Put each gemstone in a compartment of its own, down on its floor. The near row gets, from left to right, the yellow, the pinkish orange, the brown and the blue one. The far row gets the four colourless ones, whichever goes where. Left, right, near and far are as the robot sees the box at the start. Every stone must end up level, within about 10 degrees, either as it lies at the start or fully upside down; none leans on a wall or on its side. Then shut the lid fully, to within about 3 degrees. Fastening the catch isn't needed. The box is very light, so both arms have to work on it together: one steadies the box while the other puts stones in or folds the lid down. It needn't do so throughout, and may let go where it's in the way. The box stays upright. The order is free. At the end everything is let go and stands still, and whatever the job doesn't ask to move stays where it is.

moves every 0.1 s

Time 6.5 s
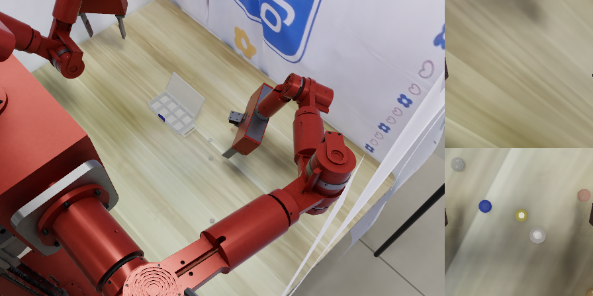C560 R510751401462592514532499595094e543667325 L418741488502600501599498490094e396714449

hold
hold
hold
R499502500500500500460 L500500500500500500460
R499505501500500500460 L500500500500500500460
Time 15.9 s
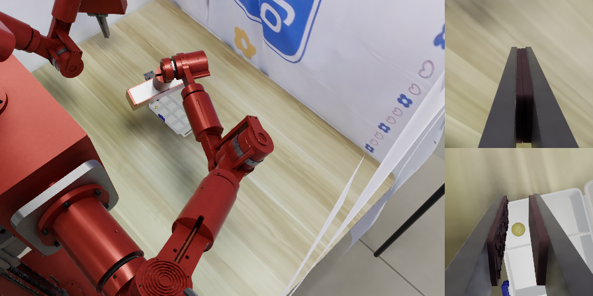C560 R455752437476588541586500552013e506685347 L417741488502600501600498490000e395714450

hold
R500498500
R500495500
R500490500
R500487500
R500491500
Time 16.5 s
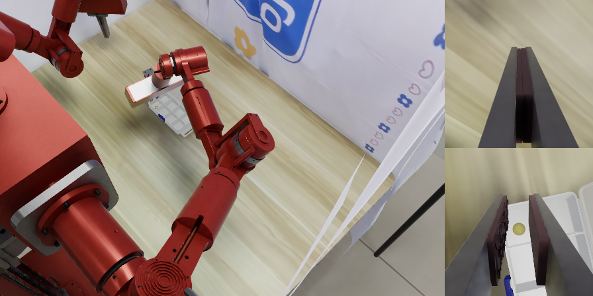C560 R455749437476588541585499552013e507683347 L417741488502600501600498490000e395714450

R500491500
R500488500
R500491500
R500491500
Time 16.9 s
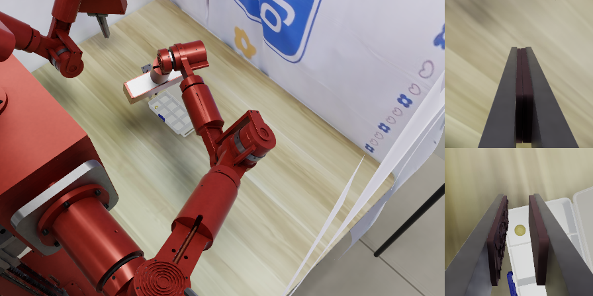C560 R454745437476588541585499552013e507681348 L417741488502600501600498490000e395714450

R500488500
R500491500
R500491500
R500488500
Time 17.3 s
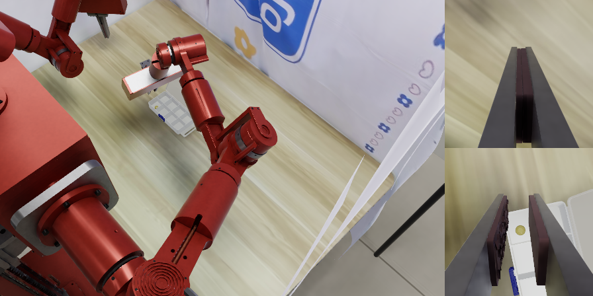C560 R454740437476588541585499552013e508679348 L417741488502600501600498490000e395714450

R500491500
R500491500500500500512
R500488500500500500512
R500491500
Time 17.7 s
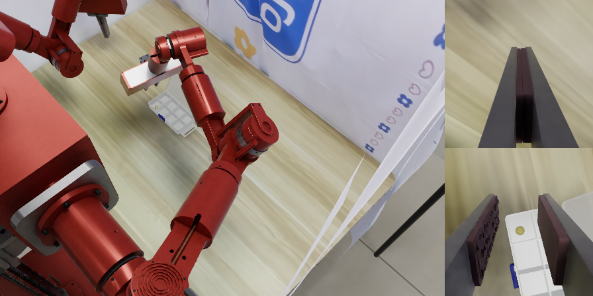C560 R454736437476588541585499552025e508677349 L417741488502600501600498490000e395714450

R500497500
hold
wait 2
R503502498500499499500e503500499
R510507494499496499500e510499496
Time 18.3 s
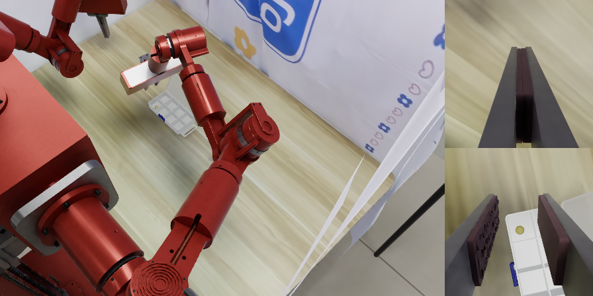C560 R455736436475588540584499554025e510676348 L417741488502600501600498490000e395714450

R520512488499491498500e519499492
R529517482499488497500e527499487
R535519477498487498500e532497483
R540519473498486499500e535496480
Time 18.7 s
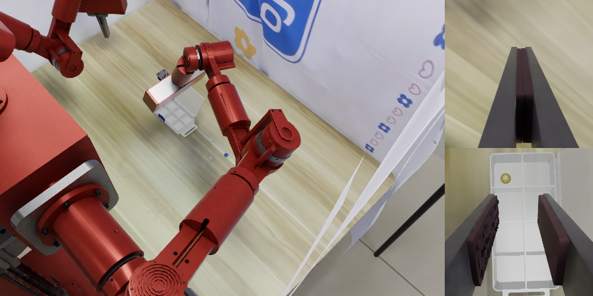C560 R468744427471590533572498569025e521675342 L417741488502600501600498490000e395714450

R541518470499486500500e537495476
R542517468499487501500e536493474
R541513469500488502500e532492474
R536509471500491502500e528493474
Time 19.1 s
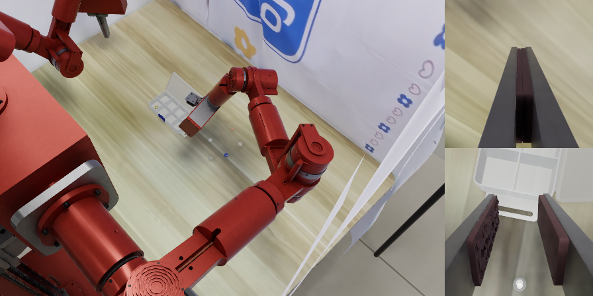C560 R485750413464589526557499582025e535673332 L417741488502600501600498490000e395714450

R530506476500493502500e522493478
R523504482501495502500e517494482
R514502490e510497489
R505501496e504499496
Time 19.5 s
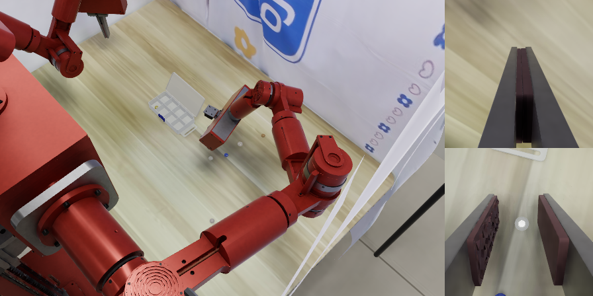C560 R494752407461589524552500585025e542671325 L417741488502600501600498490000e395714450

hold
hold
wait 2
R501505501
R502510501
